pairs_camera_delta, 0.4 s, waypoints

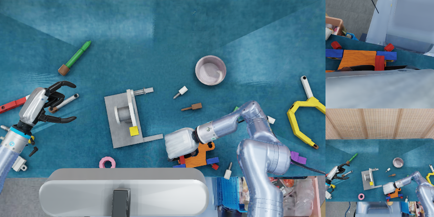R 64 165 1079, 16 68 71, -97 25 -2, 14, tips -14 96 109, -32 105 138, -35 76 91, -47 74 74, -61 70 60. L -254 -17 897, 98 0 17, 1 -99 -11, 79, tips 14 79 137, 30 142 150, 31 83 91, 43 84 73, 56 79 58. Camera 1152, 0 -16 -99

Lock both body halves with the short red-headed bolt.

R: position x=+0 y=+2 z=+8 rotation rx=+0.2 ry=+0.0 rz=-0.3 grip=-14 thumb thumb_x=+0 thumb_y=+0 thumb_z=+0 index index_x=+0 index_y=+0 index_z=+0 | L: position x=+0 y=+0 z=+0 rotation rx=-0.3 ry=-0.1 rz=+0.0 grip=+3 thumb thumb_x=+0 thumb_y=+2 thumb_z=-1 index index_x=+0 index_y=+0 index_z=+0
